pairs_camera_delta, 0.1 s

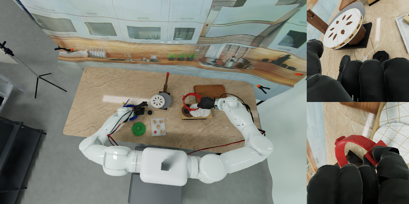R 381 19 1247, 7 18 98, 91 39 -14, 6, tips -19 -123 184, -5 -142 191, -24 -119 108, -11 -113 98, 0 -120 88. L -54 20 1326, 88 -47 8, 10 35 93, 39, tips -49 128 201, -39 171 197, -32 128 106, -16 126 95, -5 130 83. Camera 1332, 1 -40 -92

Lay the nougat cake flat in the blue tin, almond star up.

R: position x=+0 y=+0 z=+0 rotation rx=+0.0 ry=+0.0 rz=-0.1 grip=-6 thumb thumb_x=+0 thumb_y=+0 thumb_z=+0 index index_x=+0 index_y=+0 index_z=+0 | L: position x=-2 y=+4 z=+10 rotation rx=-0.2 ry=+0.0 rz=-0.1 grip=-1
